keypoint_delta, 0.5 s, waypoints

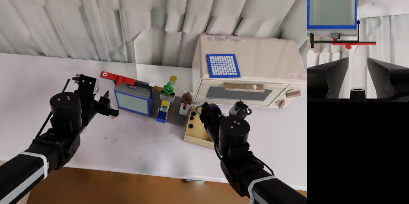R 163 626 326, -18 40 90, -44 -85 29, 7. L -157 603 367, 27 43 86, -96 0 30, 34. Camera 822, 0 87 48, 100 0 0

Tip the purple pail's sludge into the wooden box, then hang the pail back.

R414441472487570437513588451 L500500500496500501504500499
